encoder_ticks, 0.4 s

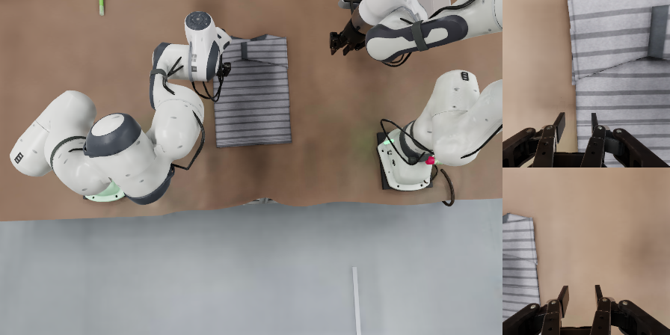R joints 81 -21 -56 -162 -16 154 40, 319 -300 134, -1 20 -98, 1 -98 -20, 40. L joints -131 55 72 -134 -73 123 -6, 279 138 45, -3 -2 -100, -1 -100 2, 40. Camera -287 13 1303, 18 0 -98, -4 -100 -1
2972,1805,1408,206,1866,3795,2501,40,560,2675,2868,518,1219,3445,1974,40

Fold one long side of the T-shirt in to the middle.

2962,1784,1408,189,1850,3804,2499,40,569,2698,2843,527,1201,3468,1959,40
